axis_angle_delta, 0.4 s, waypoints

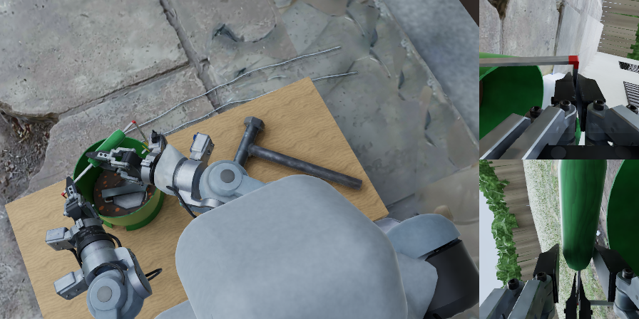R 499 144 354, 65 71 -28, -25 -15 -96, 30. L 479 205 345, 95 3 -32, 31 19 93, 3. Camera -29 67 1481, 33 -16 -93, -43 -90 0

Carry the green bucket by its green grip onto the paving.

right position: 0.2 -0.4 -0.4; rotation: -0.39 -0.06 -0.92 0.6; gripper: 0.0
left position: 0.0 0.0 0.0; rotation: 0.50 -0.04 0.87 0.1; gripper: 0.0
